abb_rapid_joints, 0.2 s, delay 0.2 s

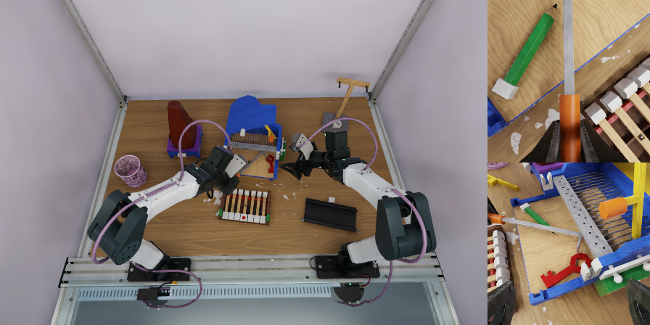R joints 10 84 46 -6 -43 -32, 339 -128 151, 40 76 -51, 88 -47 -2, 80. L joints -38 87 52 -22 3 6, 287 64 91, 39 -38 -84, -71 -70 -1, 14. Camera -146 26 968, 50 0 -87, -1 -100 -1
T_ROB_R: MoveAbsJ [10.2,83.9,46.1,-5.7,-43.1,-31.8], vmax, fine, tool0;
T_ROB_R: g_MoveTo 80.3;
T_ROB_L: MoveAbsJ [-38.5,87.5,52.4,-22.1,3.3,6.2], vmax, fine, tool0;
T_ROB_L: g_MoveTo 13.6;

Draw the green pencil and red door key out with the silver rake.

T_ROB_L: MoveAbsJ [-38.6,86.0,49.5,-21.7,4.0,6.8], vmax, fine, tool0;
T_ROB_L: g_MoveTo 0.0;
